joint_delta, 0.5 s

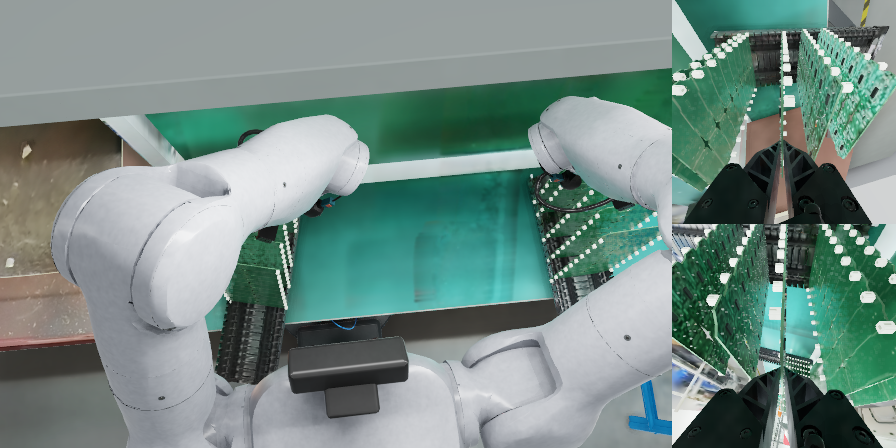R joints -121 59 77 -112 21 29 54, 291 -520 283, -11 -69 -71, 98 3 -19, 2. L joints 126 98 -122 -109 -70 39 -58, 306 133 285, -4 52 -85, -95 24 19, 2. Camera 97 8 1117, 21 -2 -98, -11 -99 0

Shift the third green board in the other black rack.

R487494504502500510494498 L508502501501498504507498
